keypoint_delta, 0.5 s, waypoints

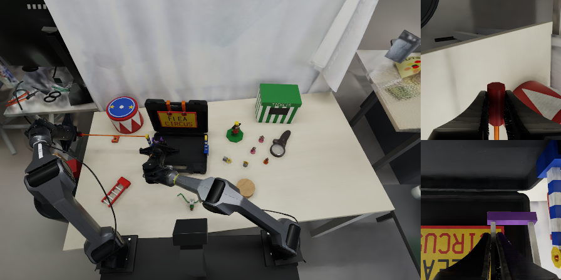R -210 828 518, -2 50 87, -100 0 -2, 4. L -590 812 553, 2 87 50, 3 -50 87, 15. Camera 950, 0 84 54, 100 0 0

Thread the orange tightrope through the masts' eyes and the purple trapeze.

R502511516502503497511503498 L510500499499508487500494513
